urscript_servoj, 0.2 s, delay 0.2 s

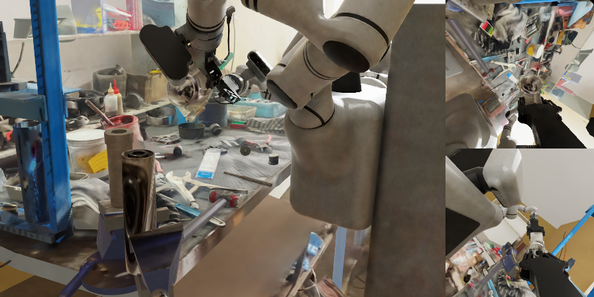R joints 51 102 -93 -64 -43 -85 55, 256 90 254, -38 92 12, 66 18 73, 22. L joints 67 -41 12 114 8 74 -250, 216 204 304, 53 -66 -52, 71 1 71, 50. Camera -332 928 429, 54 -79 -30, -82 -57 0
servoj([0.8982, 1.7782, -1.6280, -1.1233, -0.7419, -1.4874, 0.9662]) # right
rq_move(165) # right
servoj([1.1709, -0.7236, 0.2035, 1.9917, 0.1375, 1.2945, -4.3580]) # left
rq_move(49) # left

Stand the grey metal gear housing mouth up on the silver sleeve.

servoj([1.0165, 1.5794, -1.6672, -1.1228, -0.8262, -1.5655, 1.0404]) # right
rq_move(166) # right
servoj([1.0816, -0.6148, 0.1519, 1.8370, 0.2476, 1.4341, -4.2249]) # left
rq_move(218) # left
